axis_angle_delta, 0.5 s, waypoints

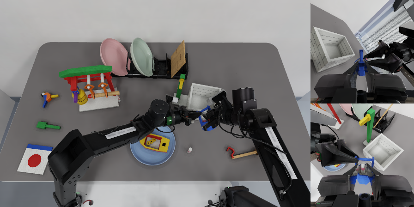R 301 -214 185, 41 41 -82, 59 -80 -10, 23. L 308 -178 176, 26 -94 -22, -56 -33 76, 14. Camera -3 -9 880, 45 -1 -89, 0 -100 1

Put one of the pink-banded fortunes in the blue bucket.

right position: -0.3 -0.4 0.8; rotation: -0.03 -0.99 -0.12 0.4; gripper: 2.1
left position: 0.0 0.0 0.0; rotation: 0.98 -0.14 -0.11 0.3; gripper: 0.0
